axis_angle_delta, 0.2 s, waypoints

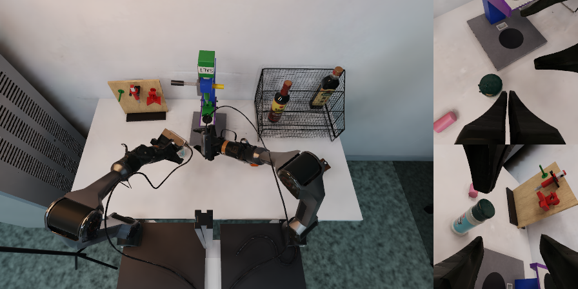R 335 63 146, 46 80 -38, 65 -2 76, 65. L 295 140 141, 51 -39 -77, -61 -79 0, 0. Camera -110 0 965, 46 -2 -89, 0 -100 2

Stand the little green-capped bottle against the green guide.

right position: -0.5 1.0 -2.9; rotation: 0.63 0.74 -0.25 14.3; gripper: 6.5
left position: 0.7 -1.1 -1.0; rotation: 0.02 0.00 1.00 1.3
